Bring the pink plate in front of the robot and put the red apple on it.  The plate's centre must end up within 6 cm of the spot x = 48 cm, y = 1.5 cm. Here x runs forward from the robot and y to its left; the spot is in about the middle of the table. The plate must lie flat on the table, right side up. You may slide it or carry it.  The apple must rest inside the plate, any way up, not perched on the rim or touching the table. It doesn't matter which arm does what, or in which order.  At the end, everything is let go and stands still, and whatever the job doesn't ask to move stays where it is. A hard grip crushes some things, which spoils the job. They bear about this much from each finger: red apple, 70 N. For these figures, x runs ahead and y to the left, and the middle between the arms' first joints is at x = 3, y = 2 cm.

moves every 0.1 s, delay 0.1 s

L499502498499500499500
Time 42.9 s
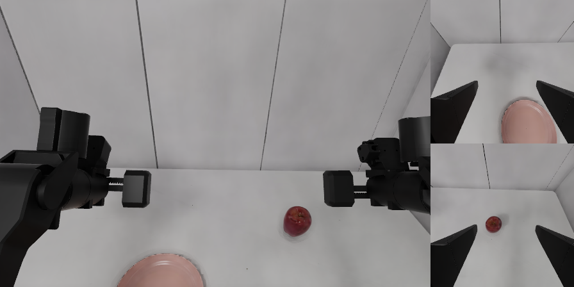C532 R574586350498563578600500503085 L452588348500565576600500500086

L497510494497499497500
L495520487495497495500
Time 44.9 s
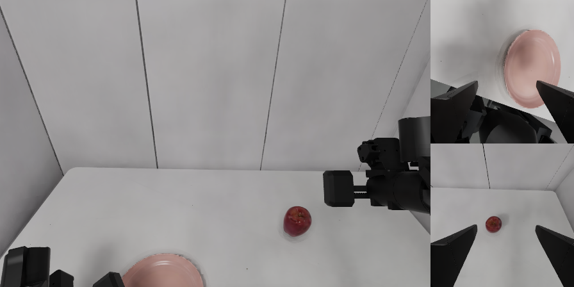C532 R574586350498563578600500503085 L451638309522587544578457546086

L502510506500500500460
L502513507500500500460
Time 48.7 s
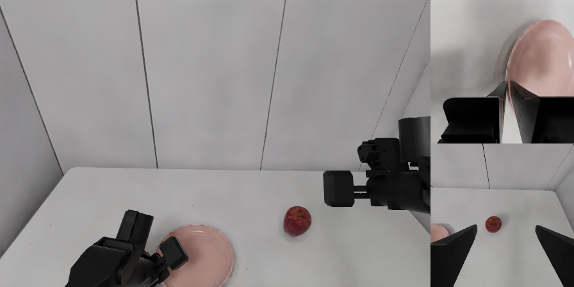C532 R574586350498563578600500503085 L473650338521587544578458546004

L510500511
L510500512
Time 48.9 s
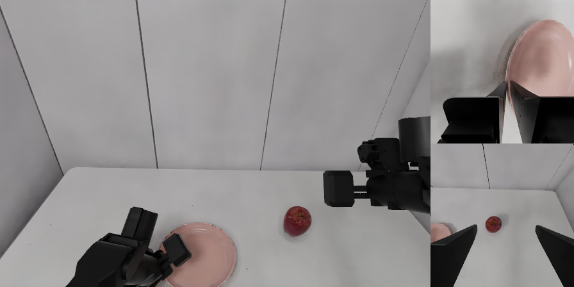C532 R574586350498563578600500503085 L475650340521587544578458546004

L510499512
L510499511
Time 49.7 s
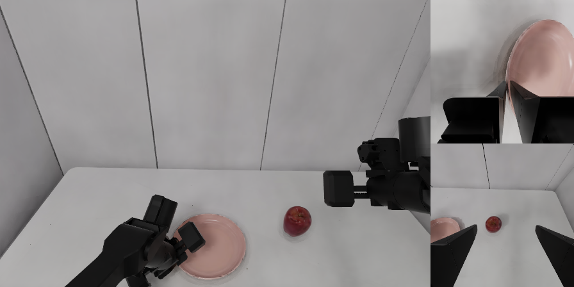C532 R574586350498563578600500503085 L482649348521588544579459546004

L510501512
L509501509
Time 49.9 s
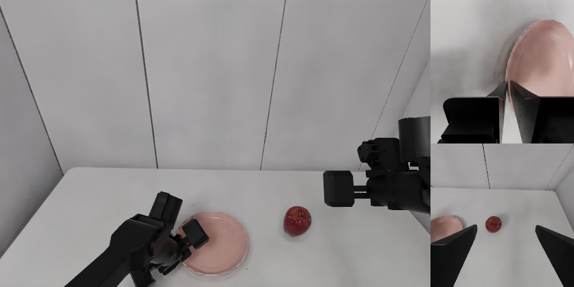C532 R574586350498563578600500503085 L484649351521588544579459546004

L509500509
L509500510
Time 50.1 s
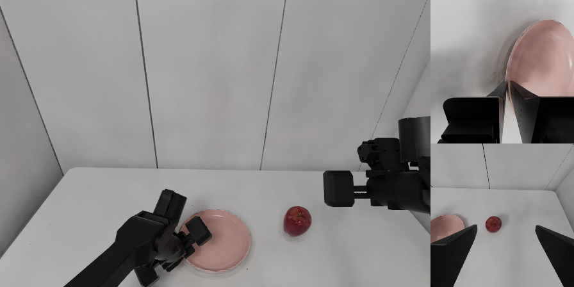C532 R574586350498563578600500503085 L485649353521588544579458546004

L510501511
L510500511
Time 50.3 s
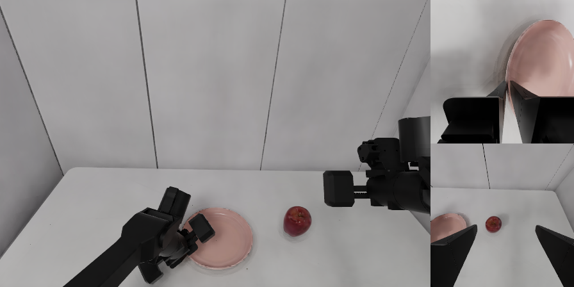C532 R574586350498563578600500503085 L487649355521588544579459546004

L510500511
L510501511
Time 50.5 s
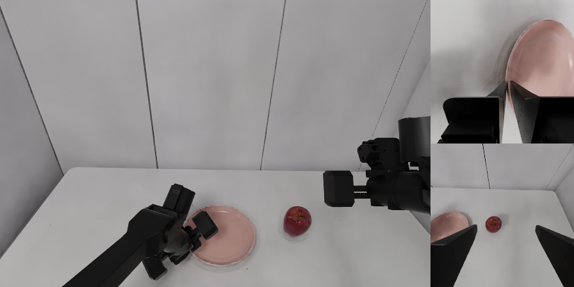C532 R574586350498563578600500503085 L489649357521588544579459546004

L508500509
L506501507
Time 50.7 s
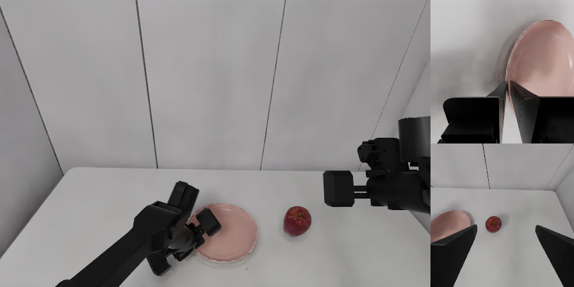C532 R574586350498563578600500503085 L491649359521588544579459546004

L506501506
L505501504500500500526
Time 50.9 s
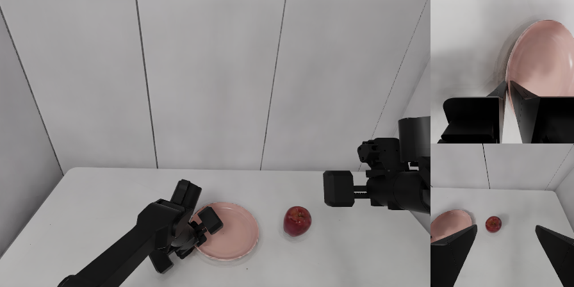C532 R574586350498563578600500503085 L492649361521588544579459546004

L502501501500500500526
L498496497499500500522
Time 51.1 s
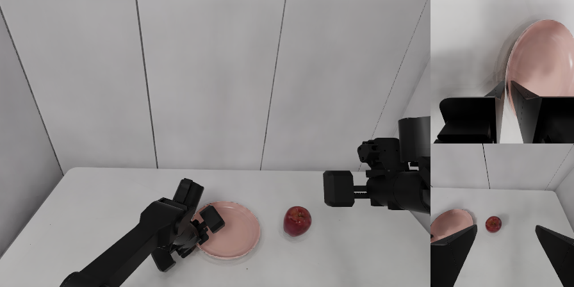C532 R574586350498563578600500503085 L493650361520588543579459546029

L497488494
L490473487503506503500
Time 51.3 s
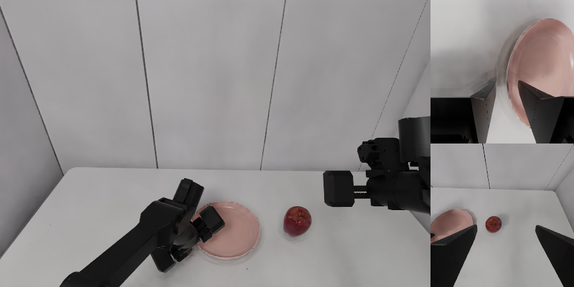C532 R574586350498563578600500503085 L492648360520588543579459546031

L484462482505511506500
L471459481506513509500
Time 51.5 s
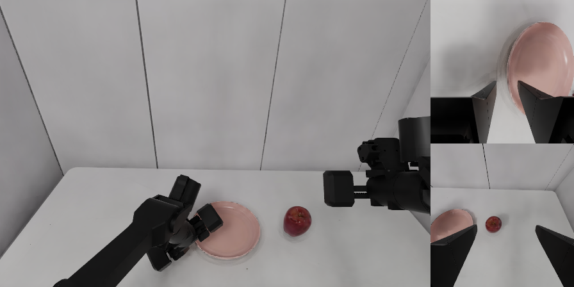C532 R574586350498563578600500503085 L489641356520587544584461539030

L461461483505513509500
L455464486505512509500
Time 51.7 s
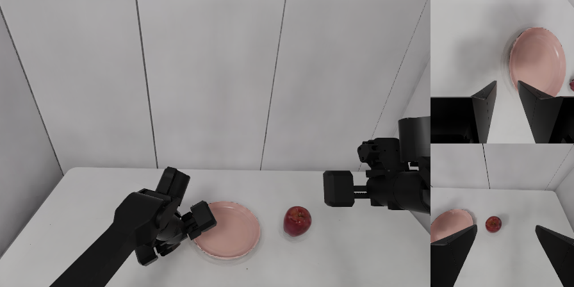C532 R574586350498563578600500503085 L481633353519587546589465530030

L453465488506512510500
L452467491506511511500
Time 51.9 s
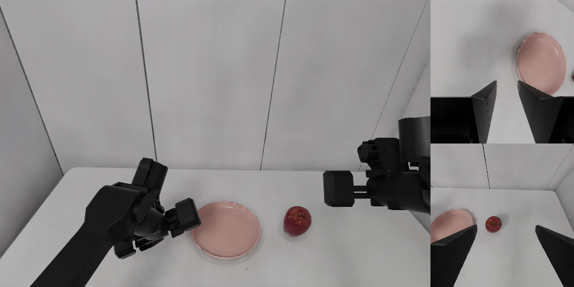C532 R574586350498563578600500503085 L472626351518586548593469521030

L452466494506511512500
L471480497504506507500
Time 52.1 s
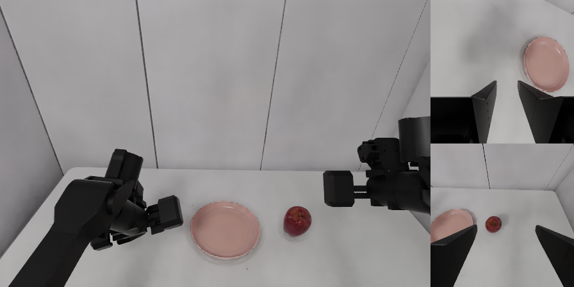C532 R574586350498563578600500503085 L462619349515585550596476513030

L491493499502502502500
L502501500
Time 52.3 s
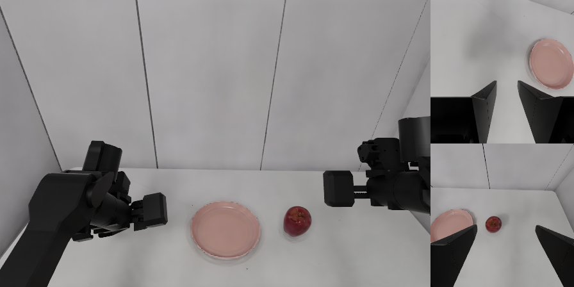C532 R574586350498563578600500503085 L460617349514585551597478510030

hold
hold
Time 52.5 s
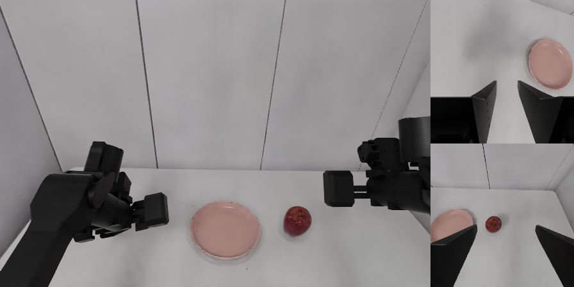C532 R574586350498563578600500503085 L460617349514585551597478511030

hold
R494524519495498500500
R480581553483495501500
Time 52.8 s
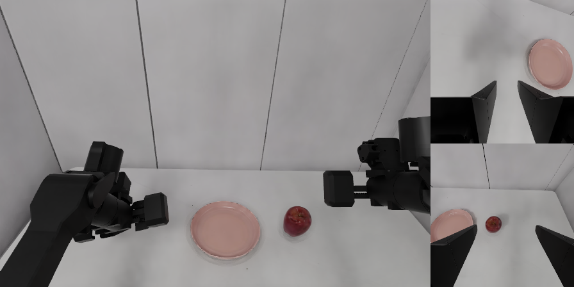C532 R574587352498563577600500503085 L460617349514585551597478510030

R466633569474493500500
R476595542482495500500
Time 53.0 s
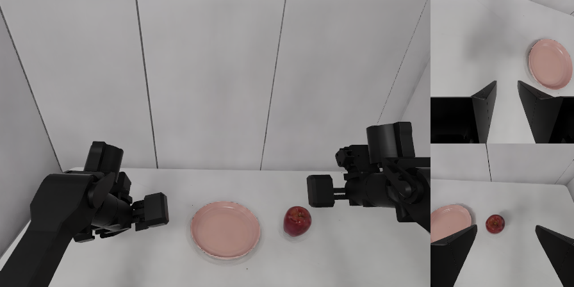C532 R567614366494577564600501508085 L460617349514585551597478510030

R485562518489497500500
R494524506496499500500
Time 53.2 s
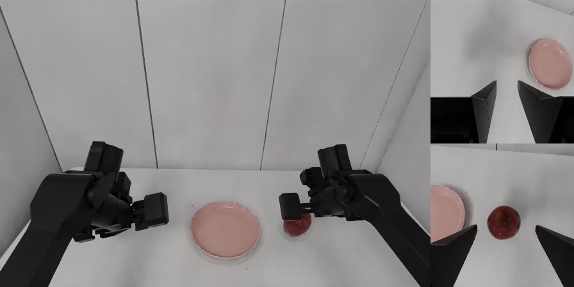C532 R565625370493581559600501510085 L460617349514585551597478510030

R496515503497499500500
hold
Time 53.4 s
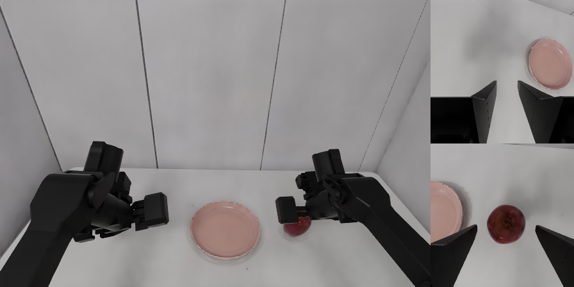C532 R563630370493583556599501511085 L460617349514585551597477510030

hold
hold
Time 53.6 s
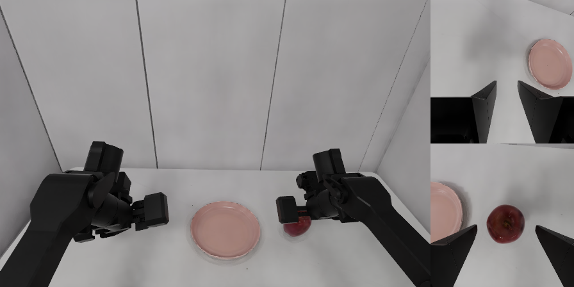C532 R564629371493583556599502510085 L460617349514585551597477510030

hold
R499505502
R500511503
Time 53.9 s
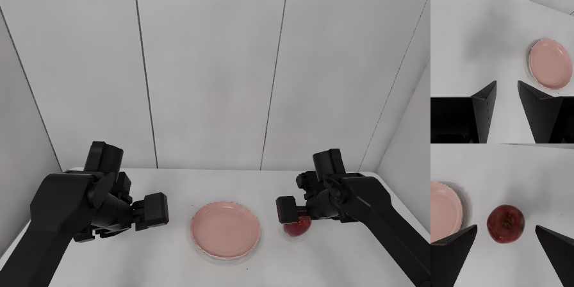C532 R564630371493583556599502511085 L460617349514585551597477510030

R501516504
R501515504
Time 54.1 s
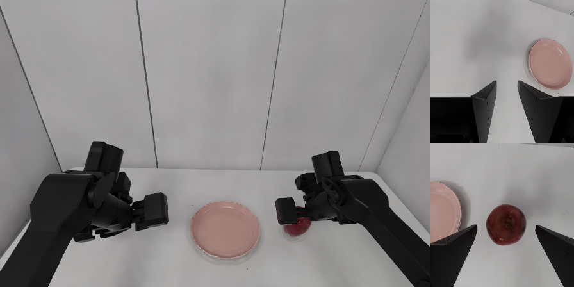C532 R563633371493583556599502511085 L460617349514585551597477510030

R500513504
R500514505
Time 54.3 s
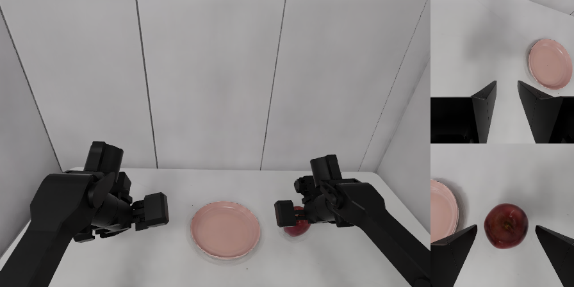C532 R564635372493583556599502510085 L460617349514585551597477510030

R499515505
R499514505
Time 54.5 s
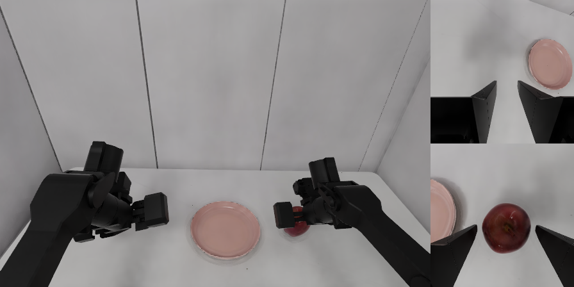C532 R563638373493583556599502510085 L460617349514585551597477510030

R500512504
R500510504
